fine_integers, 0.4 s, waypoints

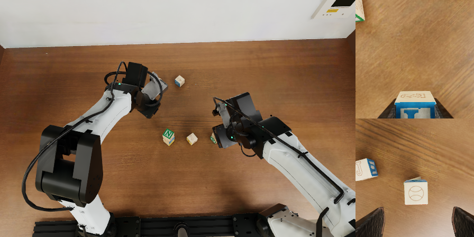R 285 -135 124, 34 13 -93, 36 -93 0, 59. L 413 108 66, 28 -27 -92, -67 -74 1, 30. Camera 69 30 787, 37 -2 -93, -3 -100 1
28543,-13473,12387,-29727,-5468,-5608,5934,41261,10830,6593,27430,-10500,5443,3004

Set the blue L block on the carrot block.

24791,-25975,20669,-30933,2510,-6107,6024,35254,393,12297,26786,-11350,5935,1910
